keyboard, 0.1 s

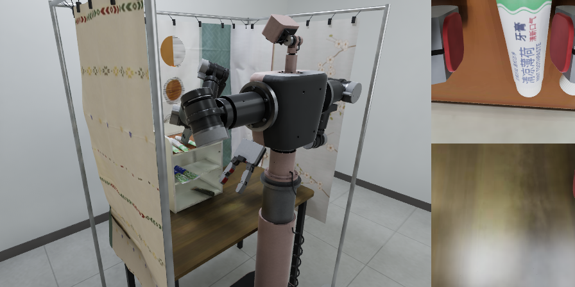R 74 683 1228, -51 75 -42, -65 -1 76, 106. L -132 462 1325, -41 82 40, -70 0 -71, 64. Camera 805, 0 34 94, 100 0 0

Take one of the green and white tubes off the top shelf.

R> x1 L> d1 f1 w1
